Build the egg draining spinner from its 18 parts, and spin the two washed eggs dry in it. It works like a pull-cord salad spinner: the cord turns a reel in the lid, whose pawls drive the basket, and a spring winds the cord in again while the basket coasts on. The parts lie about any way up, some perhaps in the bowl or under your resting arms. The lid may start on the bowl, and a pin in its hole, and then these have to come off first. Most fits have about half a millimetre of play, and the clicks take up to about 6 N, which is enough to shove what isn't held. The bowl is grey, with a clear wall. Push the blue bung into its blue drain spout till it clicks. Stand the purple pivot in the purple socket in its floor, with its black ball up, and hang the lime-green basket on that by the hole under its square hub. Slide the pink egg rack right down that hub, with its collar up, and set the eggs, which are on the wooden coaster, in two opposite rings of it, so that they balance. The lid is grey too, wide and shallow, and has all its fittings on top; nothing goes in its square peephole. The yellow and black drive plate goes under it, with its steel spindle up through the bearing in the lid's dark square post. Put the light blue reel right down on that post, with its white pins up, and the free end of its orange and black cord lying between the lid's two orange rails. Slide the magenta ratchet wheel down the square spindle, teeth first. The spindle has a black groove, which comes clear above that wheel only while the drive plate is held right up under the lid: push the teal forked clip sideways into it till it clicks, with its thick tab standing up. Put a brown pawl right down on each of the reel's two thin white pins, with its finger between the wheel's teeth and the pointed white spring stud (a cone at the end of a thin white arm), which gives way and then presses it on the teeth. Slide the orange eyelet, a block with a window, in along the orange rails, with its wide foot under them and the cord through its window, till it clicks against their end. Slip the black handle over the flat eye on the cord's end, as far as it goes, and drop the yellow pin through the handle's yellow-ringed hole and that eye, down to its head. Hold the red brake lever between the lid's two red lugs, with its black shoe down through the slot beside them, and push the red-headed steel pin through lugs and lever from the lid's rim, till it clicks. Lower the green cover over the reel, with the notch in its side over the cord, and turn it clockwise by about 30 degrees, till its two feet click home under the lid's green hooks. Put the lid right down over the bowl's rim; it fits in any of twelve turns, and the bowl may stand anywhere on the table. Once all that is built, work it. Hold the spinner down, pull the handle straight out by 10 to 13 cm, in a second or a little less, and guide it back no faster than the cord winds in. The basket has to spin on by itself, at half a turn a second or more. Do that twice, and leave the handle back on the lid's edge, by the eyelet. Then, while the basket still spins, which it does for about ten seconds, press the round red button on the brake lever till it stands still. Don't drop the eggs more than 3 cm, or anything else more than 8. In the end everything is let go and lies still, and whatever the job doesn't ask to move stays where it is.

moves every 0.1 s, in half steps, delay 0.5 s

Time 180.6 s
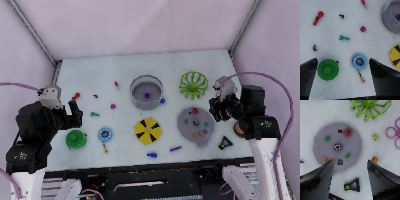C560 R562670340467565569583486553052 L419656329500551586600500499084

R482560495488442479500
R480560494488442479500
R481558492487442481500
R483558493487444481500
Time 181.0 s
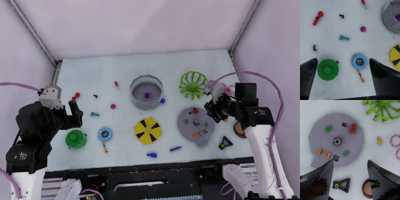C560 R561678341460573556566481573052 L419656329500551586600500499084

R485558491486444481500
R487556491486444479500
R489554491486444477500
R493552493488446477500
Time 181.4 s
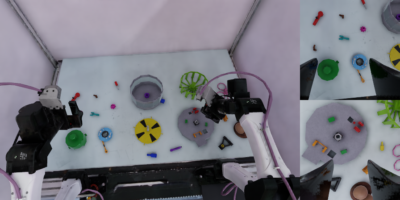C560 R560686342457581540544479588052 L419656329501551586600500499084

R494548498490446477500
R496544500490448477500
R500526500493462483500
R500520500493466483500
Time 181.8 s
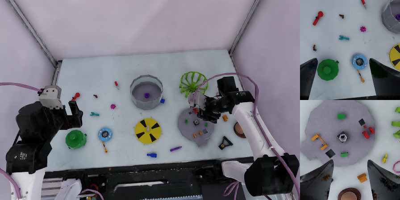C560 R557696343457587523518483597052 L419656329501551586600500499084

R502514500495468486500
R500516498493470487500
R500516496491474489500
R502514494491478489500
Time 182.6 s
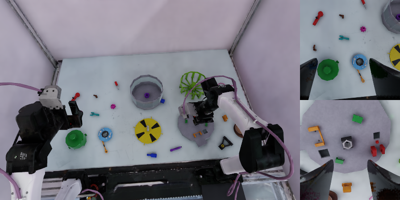C560 R555708343469595500477492597052 L419656329501551586600500499084

R504502494492488495500
R504496494494492498500
R504494494496496498500
R505494492494498498500
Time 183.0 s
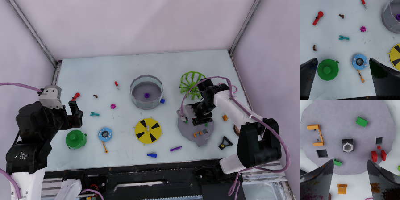C560 R554711344473596496467495594052 L419656329501551586600500499084

R505494492494498498500
R503496492
R503498492
R503500492
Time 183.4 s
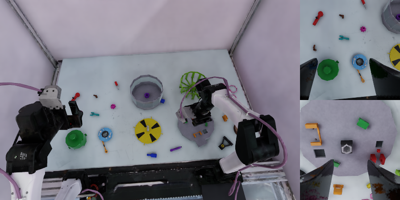C560 R554713344475597494462496593052 L419656329501551586600500499084

R502500496
hold
hold
hold
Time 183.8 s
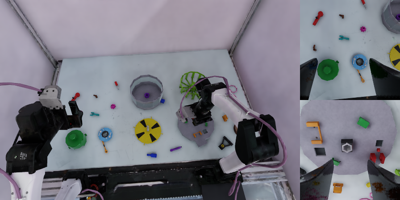C560 R554712344476597493461497592052 L419656329501551586600500499084

R498514500
R494526498
R494526498
R495536492
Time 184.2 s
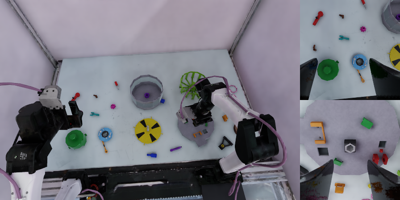C560 R555712343476597491461499592052 L419656329501551586600500499084

R495538492
R495540492
R495532494
R494530496
R494530496
R495526494
R495528492
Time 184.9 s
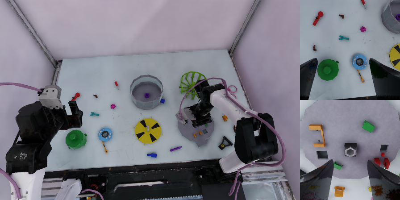C560 R554715343477597491460499592052 L419656329501551586600500499084

R495528492
R497526492
R499522492
R498516494
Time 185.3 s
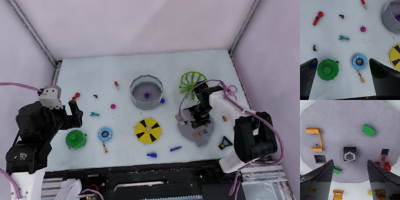C560 R554718343477597491460499592052 L419656329501551586600500499084

R499514492
R499514492
R499514490
R499512492
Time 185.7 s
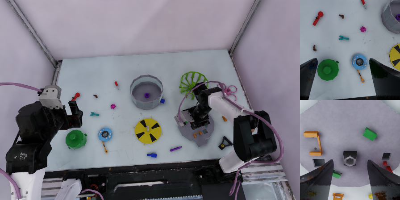C560 R553719343477597491460499591052 L419656329501551586600500499084

R498508496
hold
hold
hold
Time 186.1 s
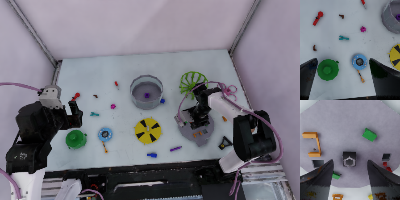C560 R553720342477597491460499592052 L419656329501551586600500499084

hold
hold
R500500498500500500460
R500500496500500500460
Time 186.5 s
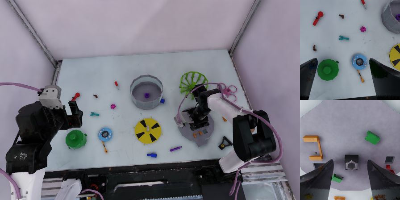C560 R553721342477597491461499592052 L419656329501551586600500499084

R500500498500500500469
R500500498500500500488
R500500498500500500488
R500500498500500500488
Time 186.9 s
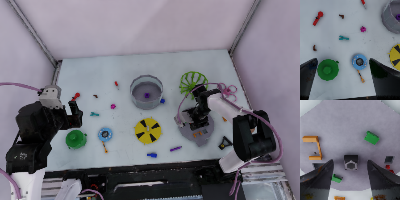C560 R553721342477597491461499592046 L419656329501551586600500499084

hold
R500490496
R500480496
R500460496
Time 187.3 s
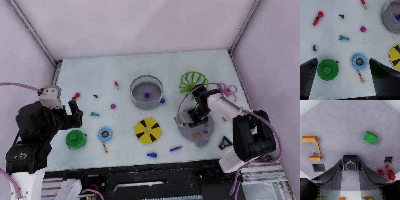C560 R553722342477597491461499592022 L419656329501551586600500499084

R498442500
R480412500502512500490
R461386507504524502490
R437368507508538503490
R428364500506548502490
R428386492502556502490
R435408491498560502490
R443434489498562502490
R442448495500564502490
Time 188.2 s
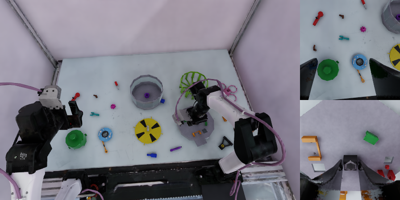C560 R550713341477597491465500594022 L419656329501551586600500499084

R438460501502564502490
R431466506504566502490
R424472516506566502490
R418476521508566505490
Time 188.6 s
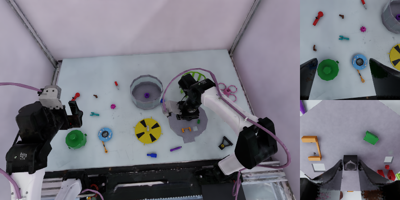C560 R538700340475597496485500599022 L419656329501551586600500499084

R414478525509566507490
R412476527511566507490
R410474527511566507490
R410472527513566509490
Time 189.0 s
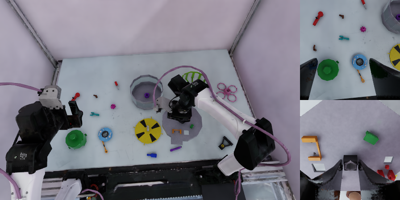C560 R529697336477597500511503599022 L419656329501551586600500499084

R410474527513566509490
R412476525513566509490
R410478525513564509490
R410482525511564509490
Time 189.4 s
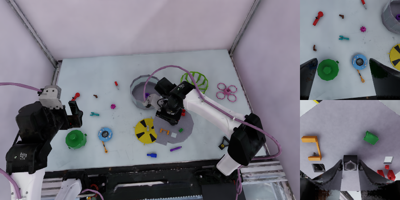C560 R518697334481598504536503593022 L419656329501551586600500499084

R418484523511562507490
R428486522511558507490
R444486522512550505490
R462490519510536505490
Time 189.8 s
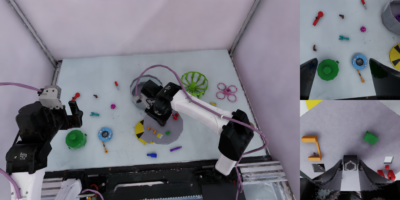C560 R507697333484598510560501580022 L419656329501551586600500499084

R474494522510526505490
R480496522510518505490
R482492523512512505490
R482496523511508507490
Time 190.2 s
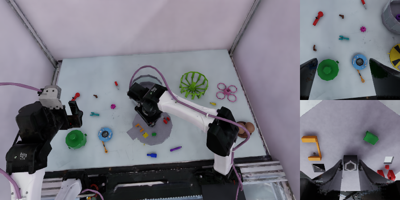C560 R495699333487598515578500563022 L419656329501551586600500499084

R482498523511504507490
R484504525509504507490
R486508523510502505490
R486506523510502505490
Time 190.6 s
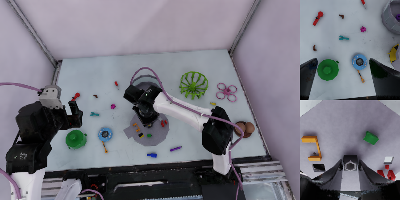C560 R493701333490598516585500553022 L419656329501551586600500499084

R486502523510502505490
R486498523510502505490
R488494523510502505490
R488494523510502505490
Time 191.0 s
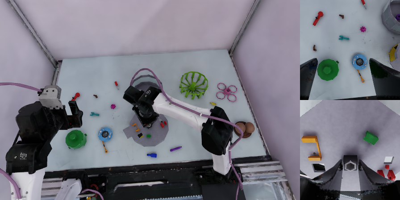C560 R492702333490598517586500552022 L419656329501551586600500499084

R488494521510502505490
R490494521510502505490
R493494517508502505490
R495494512
